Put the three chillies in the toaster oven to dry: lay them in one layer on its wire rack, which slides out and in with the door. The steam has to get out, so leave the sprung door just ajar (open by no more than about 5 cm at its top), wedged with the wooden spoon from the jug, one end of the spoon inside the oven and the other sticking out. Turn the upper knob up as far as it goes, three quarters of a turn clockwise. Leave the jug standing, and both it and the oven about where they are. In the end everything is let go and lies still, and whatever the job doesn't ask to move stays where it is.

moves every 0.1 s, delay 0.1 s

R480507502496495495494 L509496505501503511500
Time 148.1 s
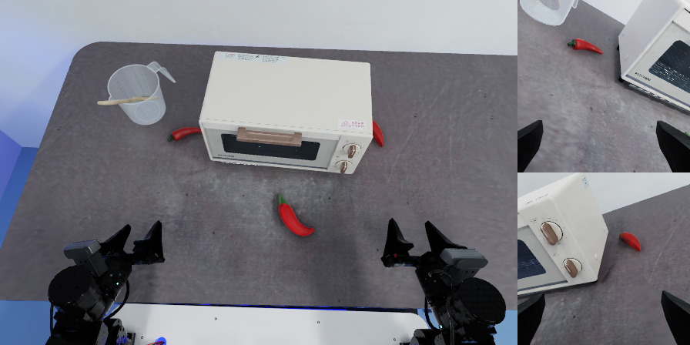C564 R573660301484523596593536507088 L440665301523536590588452497088

R461513504492490490494 L518493511501507522500
R448517505490487486489 L523485518504509532490
R446514507491487484492 L525479522506510536490
R441514509492485486488 L528478524505512538488
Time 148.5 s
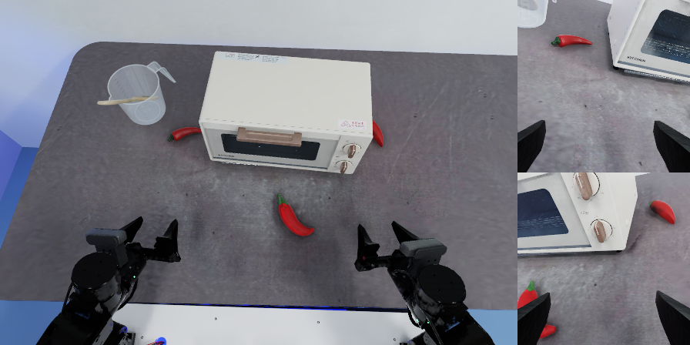C564 R556668301472539588595525520078 L449665304523543587597479484081

R439514510492484488492 L530479525504513538493
R438513509491484492488 L532480525503514538489
R439513508491484494492 L533481525502515538492
R447513506492486496491 L534482525501517538489
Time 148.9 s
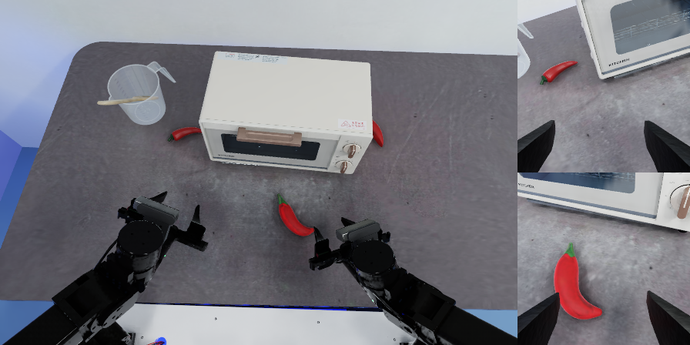C564 R533675304461556573592514538064 L462658312518549585590525466068

R456512505493488497495 L535485523499518537493
R476505503496494499500 L535485522498519537489
R490501502 L535486523497520537492
R498500502 L536486524496521536489
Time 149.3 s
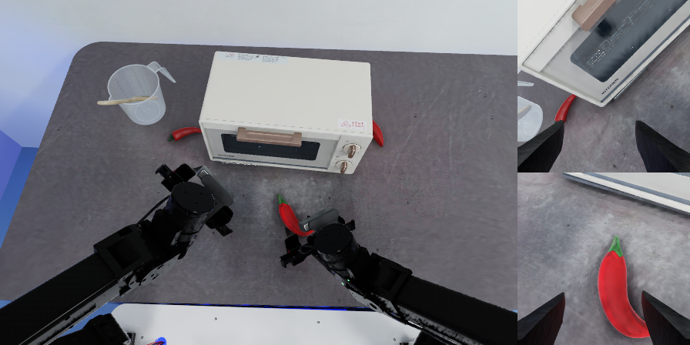C564 R520679305454563562586515548058 L476651321514557581559561447054

R499500501 L537487523495522536492
L535491523495521533490
L532493523495521531493
L524501522495516523494
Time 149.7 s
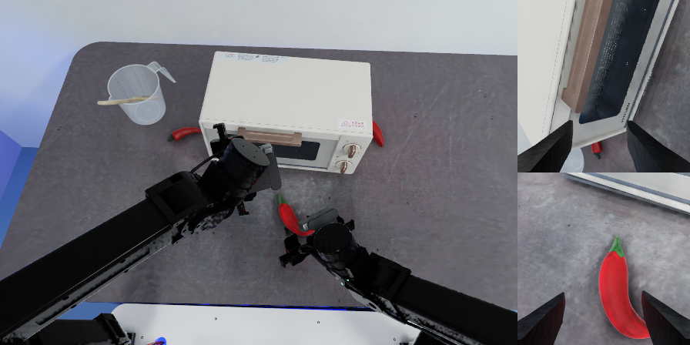C564 R519679305454564562586515548058 L490646331510565575514574434041

L518508520496511517500
L509509512497506509500
L503506504498503504500
L500502501
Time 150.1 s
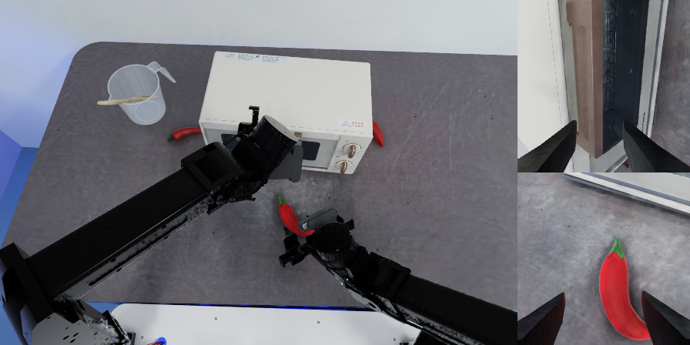C564 R519679306454564562586515548058 L496647337508569572491572432037

L501502501
L501502501
hold
L501502500
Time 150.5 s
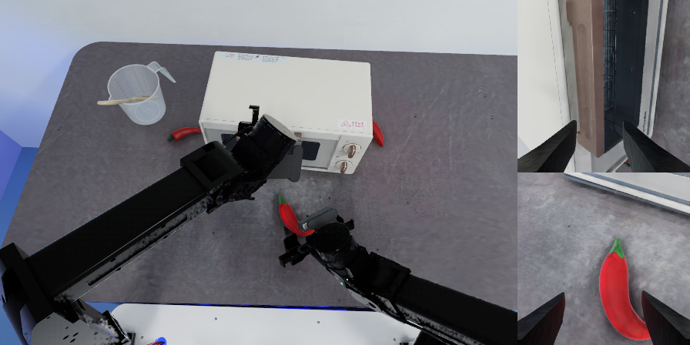C564 R519679306454564562586515548058 L496647337508569572490572432037

hold
hold
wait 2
R496511507498498498500
R492522514496496496500
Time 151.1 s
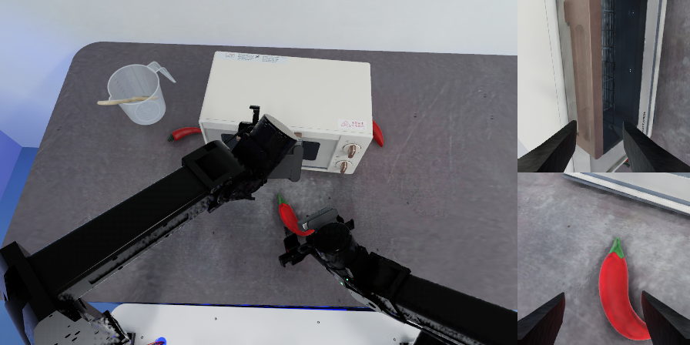C564 R519679306455564562587514548058 L496647337507569572490572431037

R491526515496495496500
R490525513498496498500
R492520509
R494515507
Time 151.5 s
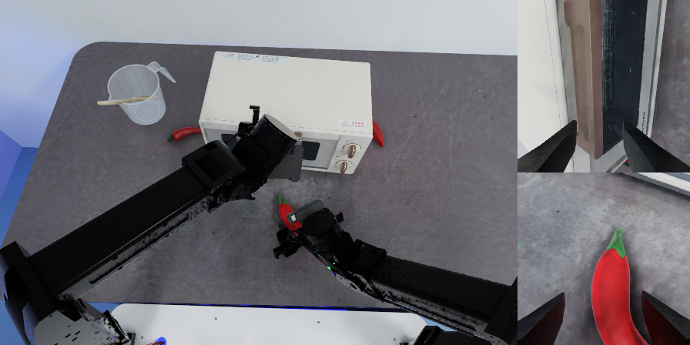C564 R517688310456569557586512550058 L496647337507569572491572431037

R497507505500499502465
R499503503500499501465
R500501502500499501478
R501501501500499501492
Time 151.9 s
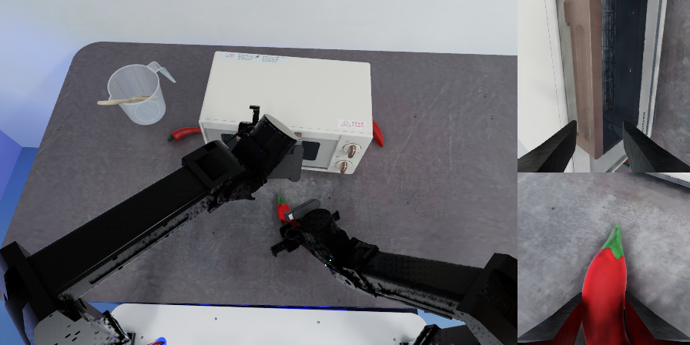C564 R516692312456569557585513551031 L496647337507569572491572431037

R501502500500499501492
R501502499500499500492
R501502498
R502503498
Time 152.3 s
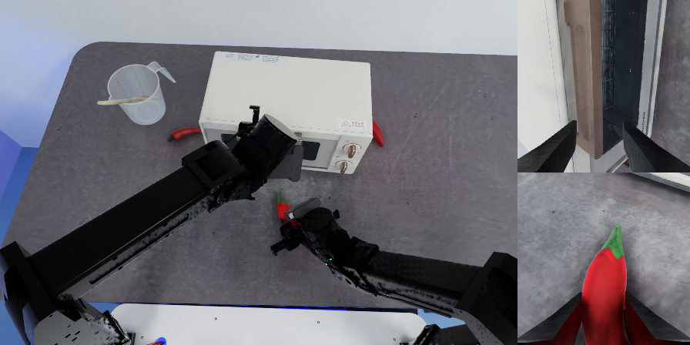C564 R516692313455568557585513551031 L496647337507569572491572431037

R501503498
R501502499
hold
hold
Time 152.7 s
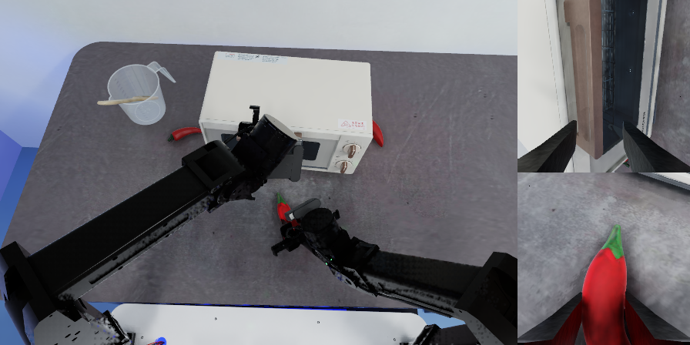C564 R516692313455568557585513552031 L496647337507569572491572431037

hold
hold
R509485499499507501490
R518468499499514501490
R533465501501527503490
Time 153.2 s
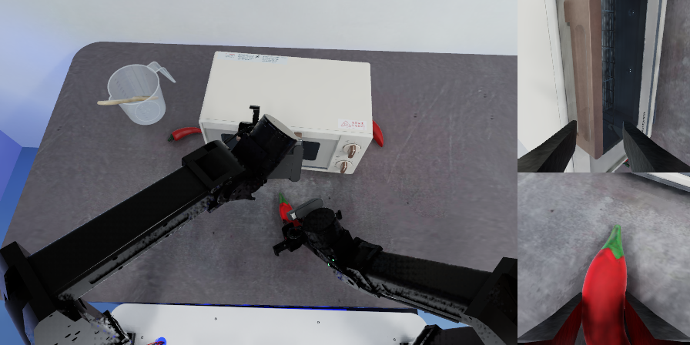C564 R517691312455569557585513551031 L496647337507569572491572431037

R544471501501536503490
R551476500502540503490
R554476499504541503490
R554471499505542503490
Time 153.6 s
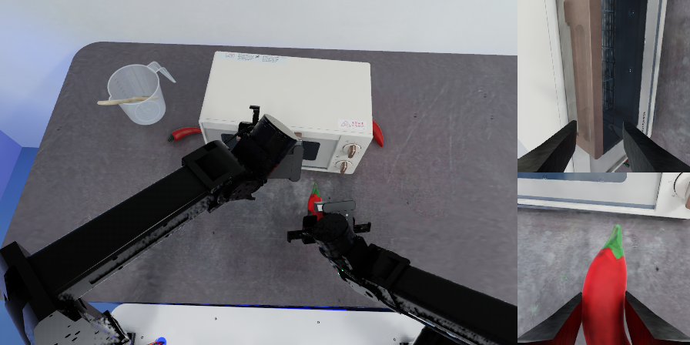C564 R531679312478566572598515516031 L496647337507569572491572431037

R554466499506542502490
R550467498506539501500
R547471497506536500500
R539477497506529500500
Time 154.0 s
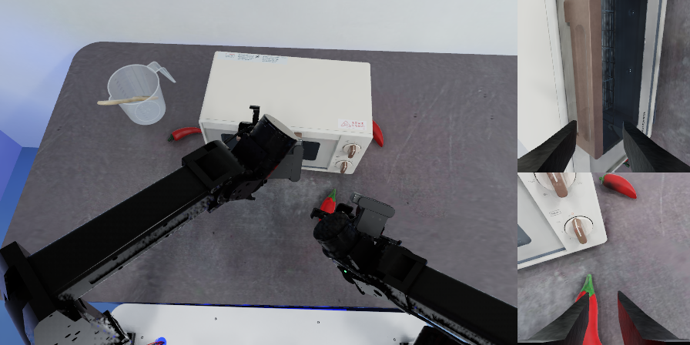C564 R551667311519560577591518464021 L496647337507569572491572431037

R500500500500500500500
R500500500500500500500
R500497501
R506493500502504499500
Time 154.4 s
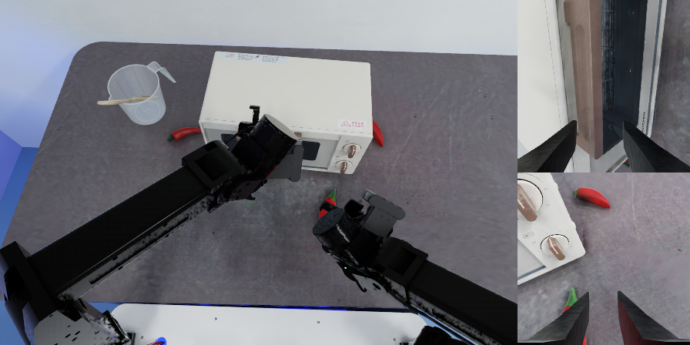C564 R554665310527560575587519454021 L496647337507569572491572431037

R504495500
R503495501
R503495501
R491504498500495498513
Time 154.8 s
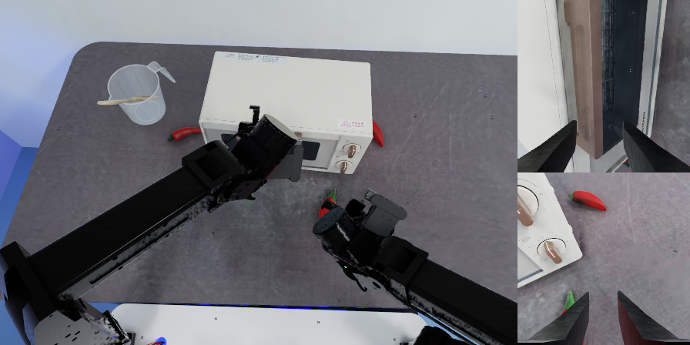C564 R555665310528560575586519453021 L496647337507569572491572431037

R478514496498488498513
R468523494497482498522
R464527493497479498515
R466523494498481498517
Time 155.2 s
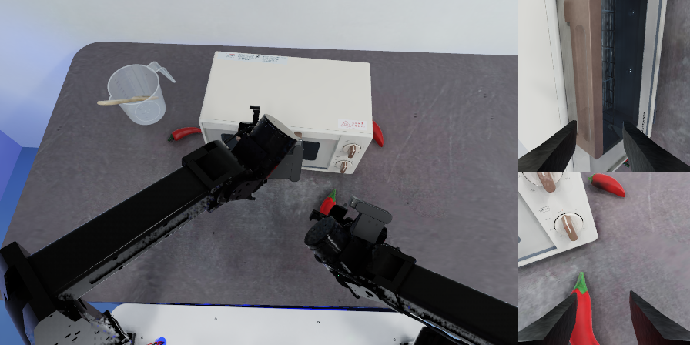C564 R548671309519561577593516465043 L496647337507569572491572431037

R470520495499483499510
R482511497499490500506
R491504499500495500500
R496500500
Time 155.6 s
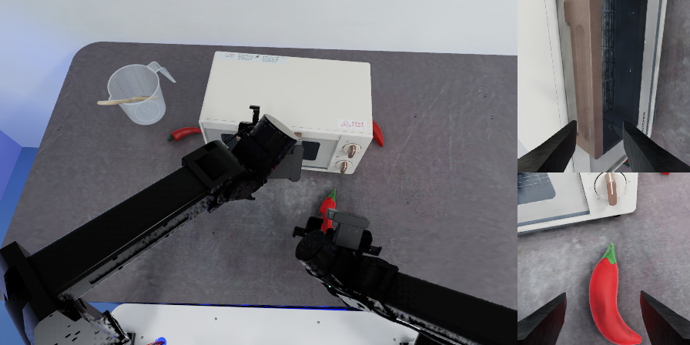C564 R540677308507562578597514481056 L496647337507569572491572431037

R497500499
hold
hold
hold
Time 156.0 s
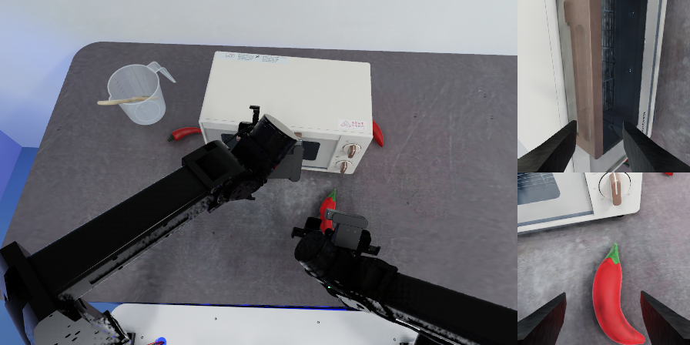C564 R539677307506561579597514482056 L496647337507569572491572431037

hold
R499512508497501499500
R498522516494501498500
R497526519494501499500
R495524518496501502500
R496520513498502503500
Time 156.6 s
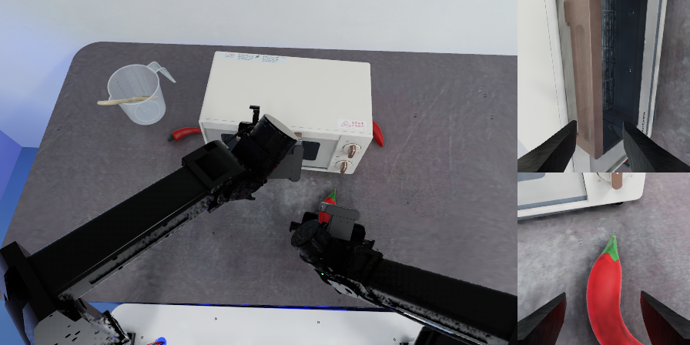C564 R539684311509566575598509480056 L496647337507569572491572431037

R497515510500502504500
R499507507501501503466
R501503503501500502466
R502502500500500501479
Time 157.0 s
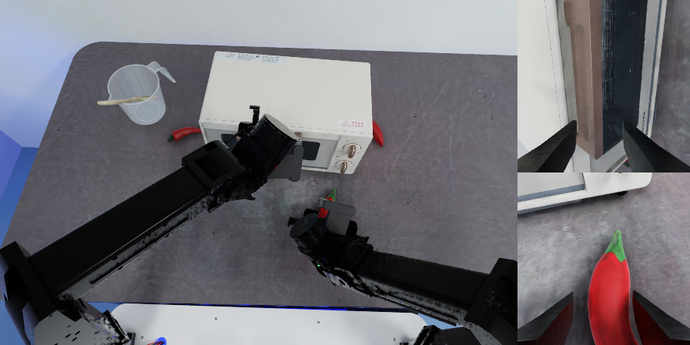C564 R539690315509567574597512478037 L496647337507569572491572431037

R502502500499500500493
R502502500499500500493
R501502500499500500493
R501501499
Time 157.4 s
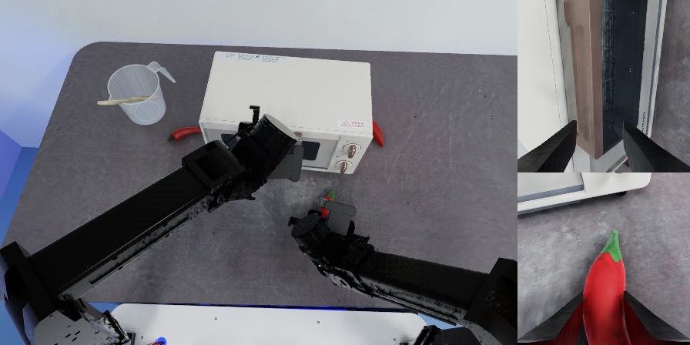C564 R539691315508567574597512478030 L496647337507569572491572431037

hold
R501502499
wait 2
R505484495500503500490
R510467490501506499490
R528457489506515501504
R545457489510524502500
R550460493510526501490
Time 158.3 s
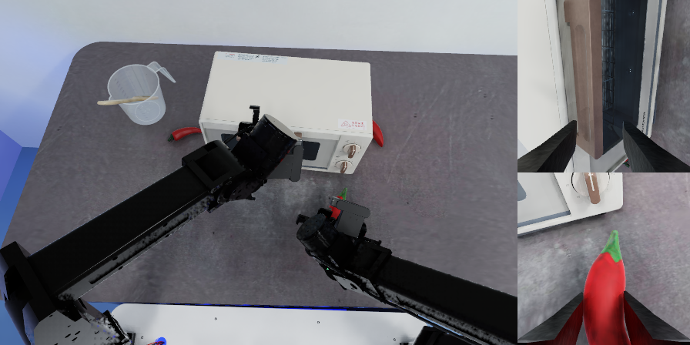C564 R545680311515565574594514468030 L496647337507569572491572431037

R546460498510525500490
R535464500510520500504
R529471499508516499500
R517483499505510499490
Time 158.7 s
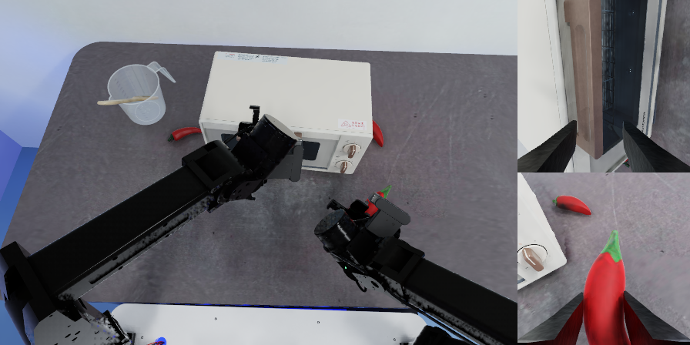C564 R560667309536557574582519445030 L496647337507569572491572431037

R508490500504505500490
R502494501503502500504
R501495502
R501495502502501499490
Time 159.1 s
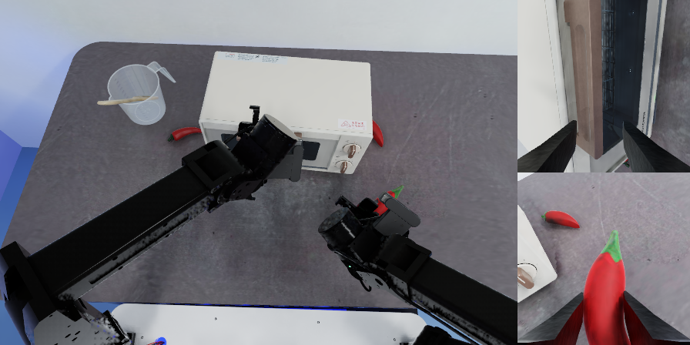C564 R563665309540556573578520441030 L496647337507569572491572431037

R501495502
R501496501502501500504
R500497501
R500498501501500500490
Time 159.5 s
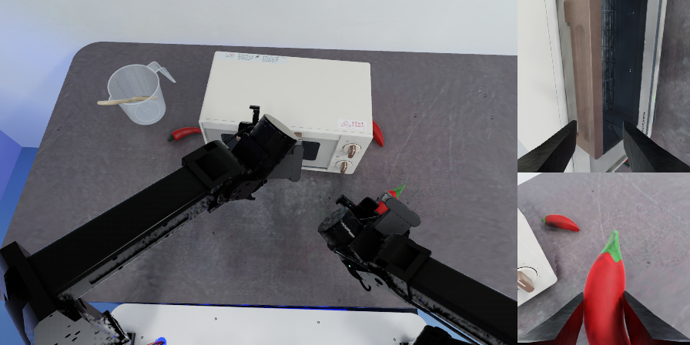C564 R563664309541554573578520441030 L496647337507569572491572431037

hold
R499500500500500500504
hold
hold
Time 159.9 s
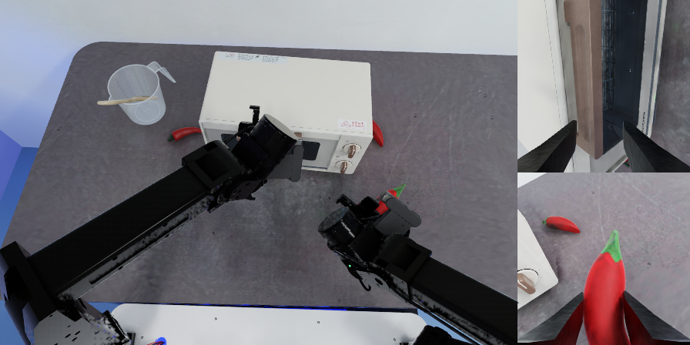C564 R563664309541554573578521441030 L496647337507569572491572431037

R500500500500499500490
hold
R500500500500500500504
hold
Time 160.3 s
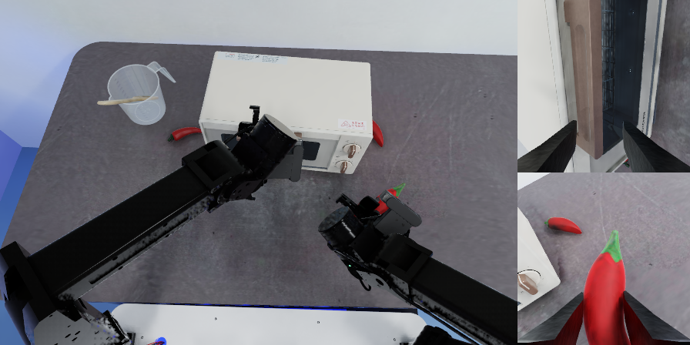C564 R563663309541554574578522441030 L496647337507569572491572431037

R501501499499500500490
hold
R500501500500500500504
hold
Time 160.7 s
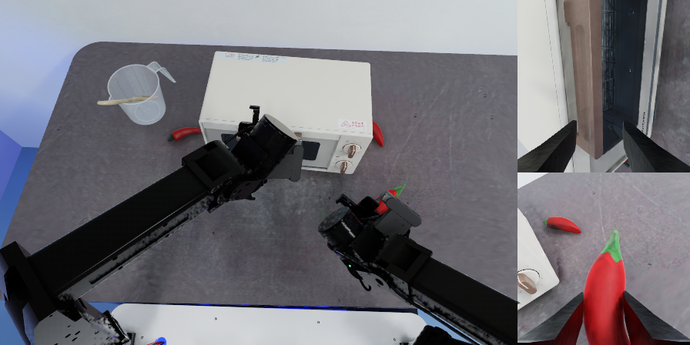C564 R563663309541554574578521441030 L496647337507569572491572431037

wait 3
L500501503
L501502506500499500500
R500500500500500500490 L502503508
R500500500500500500504 L502503507
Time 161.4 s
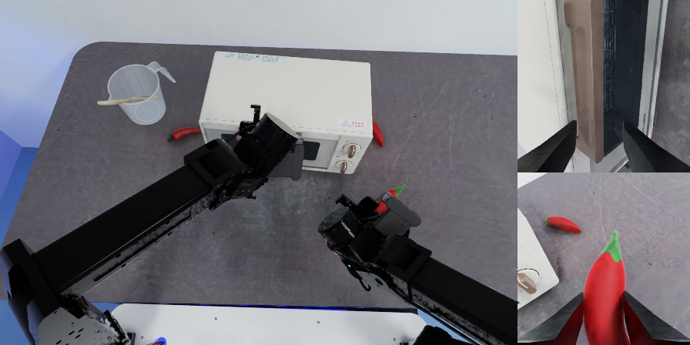C564 R563664309541554574578521441030 L497648338507570571491572431037

L501503507
L501503507
L501503506
L501503506
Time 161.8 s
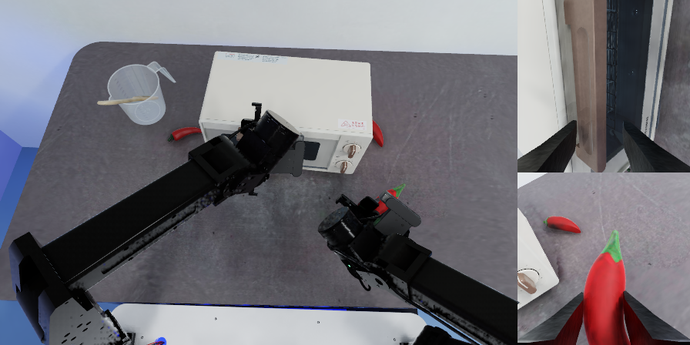C564 R563664309541554574578521441030 L497650340506570571491572431037

L501504506
L500504506
L501504506
L500505506
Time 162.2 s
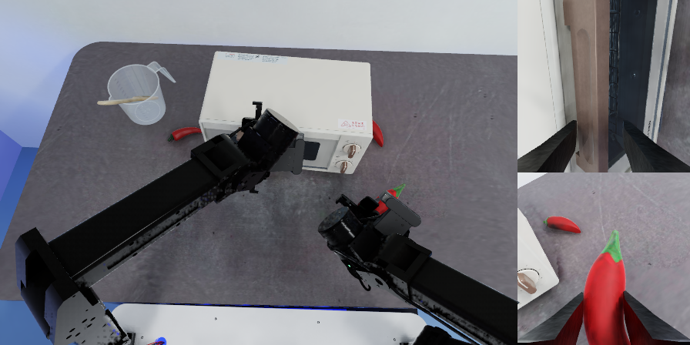C564 R563664309541554574578521441030 L498651342507570571491572431037

L500506506
L500502506501500500480
L500499508501499500481
L500500500500500500489
